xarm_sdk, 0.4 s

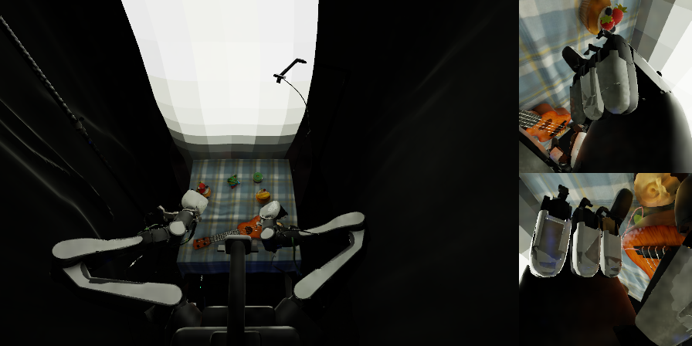R 343 -150 28, -5 0 -100, -100 0 5, 46, tips 40 110 72, 45 43 84, 26 79 3, 39 82 -12, 57 74 -22. L 368 200 97, -1 0 -100, 96 -29 0, 54, tips 21 -113 82, 23 -37 89, 19 -76 14, 35 -76 4, 52 -75 -7. Camera -110 -32 1122, 55 -4 -83, -4 -100 2
right.set_servo_cartesian([343.2, -150.0, 28.4, 176.9, -0.1, -90.0])
right.set_gripper_position(418)
right.move_thumb(40.3, 110.3, 71.6)
right.move_index(44.6, 42.9, 84.1)
right.move_middle(25.9, 79.4, 3.5)
right.move_ring(39.1, 81.9, -12.1)
right.move_little(56.6, 73.7, -21.7)
left.set_servo_cartesian([368.1, 200.4, 96.9, -179.7, 0.1, 73.1])
left.set_gripper_position(492)
left.move_thumb(21.0, -112.6, 82.5)
left.move_index(22.7, -36.6, 88.9)
left.move_middle(18.7, -76.0, 14.3)
left.move_ring(35.2, -75.5, 3.7)
left.move_little(51.8, -74.9, -6.9)

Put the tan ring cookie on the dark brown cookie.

right.set_servo_cartesian([342.3, -155.3, 56.2, 177.1, 0.0, -89.9])
right.set_gripper_position(480)
right.move_index(44.6, 43.3, 84.0)
left.set_servo_cartesian([368.0, 200.2, 96.9, -179.7, 0.1, 73.1])
left.set_gripper_position(545)
left.move_index(22.7, -37.2, 88.7)
